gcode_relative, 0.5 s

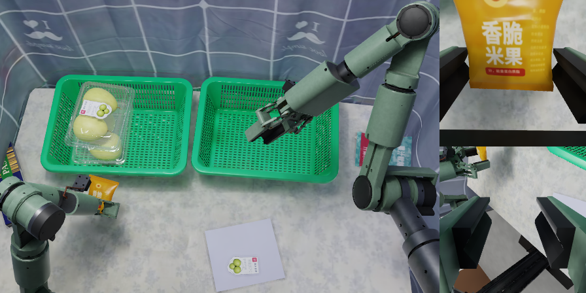R 447 -104 320, -25 66 -71, 24 -67 -71, 34. L 369 237 110, 27 -19 -94, -25 -96 12, 60. Camera 17 -39 1180, 42 1 -91, 3 -100 0

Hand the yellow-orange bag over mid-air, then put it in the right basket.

T1 G91 G1 X0.0 Y0.0 Z0.0 A0.0 B0.0 C0.0 S35.1
T2 G91 G1 X55.0 Y-181.2 Z83.1 A-2.7 B-19.7 C-36.7 S52.8
